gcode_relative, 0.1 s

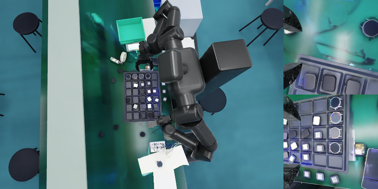R 150 -221 222, -4 28 -96, -99 9 7, 89. L 79 221 73, 0 1 -100, 10 -99 -1, 66. Camera 266 296 1483, -4 -24 -97, -99 16 1

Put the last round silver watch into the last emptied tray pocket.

M2
